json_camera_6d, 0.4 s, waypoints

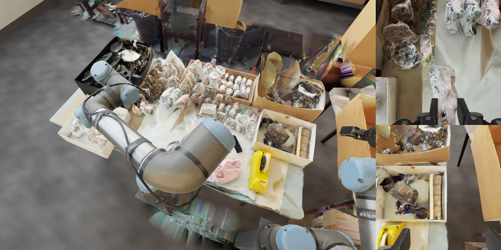R 597 44 709, 19 6 98, 93 31 -20, 87. L -263 -103 1015, 20 30 93, 93 23 -27, 25. Camera 1067, 0 -51 -86
{"right": {"position": [0.597, 0.044, 0.709], "rotation": [0.317, -0.948, -0.001, 0.928, 0.310, -0.204], "gripper": 0.087}, "left": {"position": [-0.263, -0.103, 1.015], "rotation": [0.298, -0.925, 0.238, 0.934, 0.231, -0.272], "gripper": 0.025}}

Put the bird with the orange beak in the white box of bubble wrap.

{"right": {"position": [0.597, 0.044, 0.709], "rotation": [0.317, -0.948, -0.001, 0.928, 0.310, -0.204], "gripper": 0.087}, "left": {"position": [-0.407, -0.127, 1.036], "rotation": [0.392, -0.891, 0.227, 0.895, 0.312, -0.320], "gripper": 0.000}}
